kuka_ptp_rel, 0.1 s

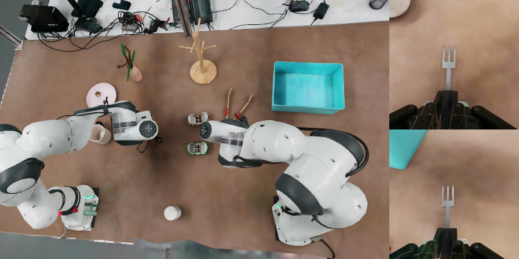R joints 27 10 17 -144 -40 129 155, 333 -321 60, 15 -51 -85, -97 -24 -3, 18. L joints -46 19 -7 -131 36 133 -141, 358 202 50, 22 37 -90, 87 -49 2, 18. Camera 31 -244 1247, 27 15 -95, 4 -99 -14

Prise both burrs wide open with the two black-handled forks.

R: PTP_REL {A1 0.11, A2 0.64, A3 -0.14, A4 0.21, A5 -0.49, A6 0.20, A7 0.46}
R: GRIP(0.3)
L: PTP_REL {A1 -0.01, A2 0.33, A3 0.08, A4 -0.07, A5 0.38, A6 0.46, A7 -0.18}
L: GRIP(0.0)
